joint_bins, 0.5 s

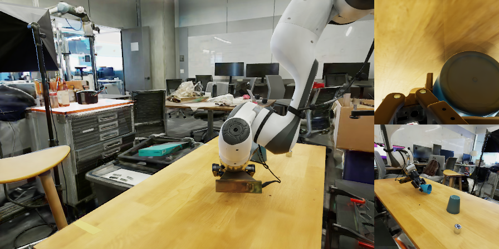R joints 10 29 8 -126 -74 127 146, 532 26 25, 26 -67 -69, 92 38 -2, 67. Camera 246 815 406, 51 -84 -21, -86 -51 -2

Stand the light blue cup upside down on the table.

88 107 140 117 202 178 42 77
